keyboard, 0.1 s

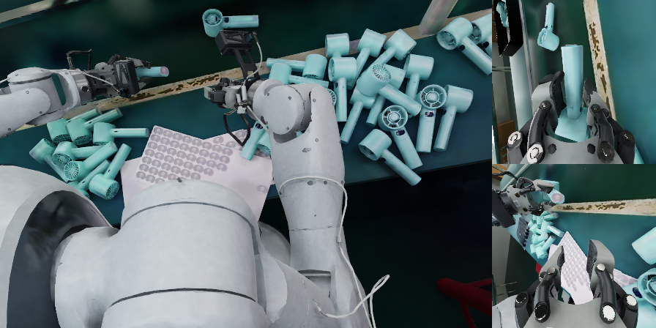R -190 639 312, -75 50 43, 65 67 36, 34. L -374 679 396, 64 60 48, -2 63 -77, 25. Camera 800, -18 96 22, 98 18 0

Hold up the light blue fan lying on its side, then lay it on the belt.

R> d6 f1 s7 i1 q1 l2 L> a15 f2 w4 k1 q2 j1 x15
